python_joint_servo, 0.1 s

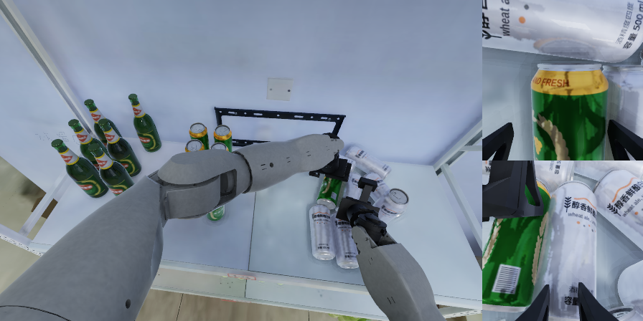R joints 5 -22 18 106 -46 -37 -43, 563 -232 78, 74 -14 -65, -19 -98 -1, 24. L joints 61 4 -88 -51 117 41 -33, 677 -183 55, 18 -33 -92, -29 -92 27, 80. Torso joints -37. Base. Head 8 52. Camera 149 68 767, 61 9 -79, 15 -99 0
right.servo_j([0.082, -0.390, 0.306, 1.855, -0.808, -0.646, -0.742])
right.gripper.move(0.024)
left.servo_j([1.073, 0.070, -1.530, -0.884, 2.037, 0.720, -0.569])
left.gripper.move(0.080)
torso.move(-0.037)
base.move(0.000, 0.000, 0.000)
head.move(0.140, 0.913)

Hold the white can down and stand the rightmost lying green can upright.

right.servo_j([0.083, -0.387, 0.306, 1.842, -0.810, -0.658, -0.744])
right.gripper.move(0.025)
left.servo_j([1.070, 0.052, -1.537, -0.855, 2.023, 0.720, -0.543])
left.gripper.move(0.081)
head.move(0.140, 0.915)
